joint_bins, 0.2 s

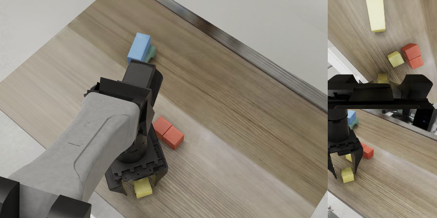R joints 23 81 44 -53 -1 -35, 170 48 31, 0 2 -100, 86 -52 -1, 50. Camera 49 -107 750, 33 28 -90, 64 -77 0

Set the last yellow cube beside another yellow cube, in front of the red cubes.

127 127 127 129 128 128 174
